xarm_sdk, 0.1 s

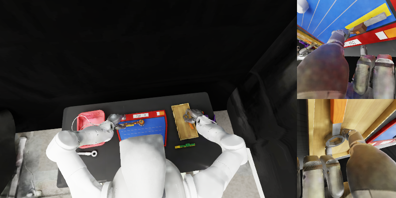R 484 -330 18, 13 32 -94, -93 36 -1, 41, tips -52 -70 198, -50 -122 198, -26 -77 96, -8 -80 90, 10 -87 79. L 461 148 72, 1 -33 -94, 100 5 -1, 40, tips -49 72 195, -49 121 196, -25 79 99, -6 81 93, 14 87 83. Camera 62 -8 1295, 43 -3 -90, -9 -100 -1
right.set_servo_cartesian([484.4, -329.7, 17.9, -179.5, 20.4, -110.8])
right.set_gripper_position(361)
right.move_thumb(-51.6, -69.9, 197.9)
right.move_index(-49.7, -121.7, 198.2)
right.move_middle(-26.5, -77.1, 95.6)
right.move_ring(-8.4, -80.3, 90.4)
right.move_little(9.8, -86.6, 79.1)
left.set_servo_cartesian([460.7, 148.2, 71.9, -179.6, 19.4, 92.8])
left.set_gripper_position(348)
left.move_thumb(-49.2, 71.8, 195.0)
left.move_index(-48.6, 121.0, 196.0)
left.move_middle(-24.7, 79.3, 98.7)
left.move_ring(-5.5, 81.0, 93.1)
left.move_little(13.8, 86.8, 83.5)

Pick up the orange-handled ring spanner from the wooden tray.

right.set_servo_cartesian([485.0, -324.1, 35.4, -179.2, 20.4, -110.8])
right.set_gripper_position(0)
right.move_thumb(-51.7, -69.8, 197.9)
right.move_index(-49.8, -122.0, 198.2)
left.set_servo_cartesian([460.7, 148.3, 72.0, -179.6, 19.4, 92.7])
left.set_gripper_position(340)
